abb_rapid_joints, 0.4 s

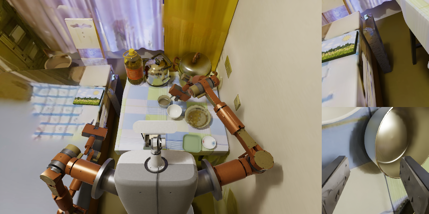R joints 35 100 -92 -48 51 -36 3, 648 -102 95, 12 45 -89, 24 86 46, 36. L joints 80 93 -88 -117 31 35 -15, 429 468 96, 92 1 -38, -12 -94 -32, 84. Camera -181 -37 1265, 54 3 -84, 1 -100 -2
T_ROB_R: MoveAbsJ [34.7,100.2,-92.1,-48.4,51.0,-35.5,3.5], vmax, fine, tool0;
T_ROB_R: g_MoveTo 36.1;
T_ROB_L: MoveAbsJ [79.5,93.1,-88.1,-117.2,30.8,34.8,-14.5], vmax, fine, tool0;
T_ROB_L: g_MoveTo 83.7;

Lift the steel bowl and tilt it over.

T_ROB_R: MoveAbsJ [26.6,102.6,-93.9,-38.8,49.9,-35.2,7.6], vmax, fine, tool0;
T_ROB_R: g_MoveTo 24.1;
T_ROB_L: MoveAbsJ [79.6,93.5,-88.0,-116.9,31.2,34.5,-14.5], vmax, fine, tool0;
